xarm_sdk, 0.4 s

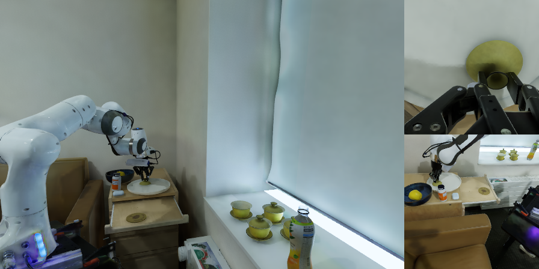R 730 373 82, 21 13 -97, -45 89 2, 28. Camera -204 -847 558, 77 62 -13, 62 -78 -1
arm.set_servo_cartesian([729.8, 373.4, 81.5, 178.8, 14.3, -153.8])
arm.set_gripper_position(278)

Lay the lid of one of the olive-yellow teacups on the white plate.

arm.set_servo_cartesian([731.6, 377.4, 79.5, 180.2, 14.7, -153.0])
arm.set_gripper_position(0)
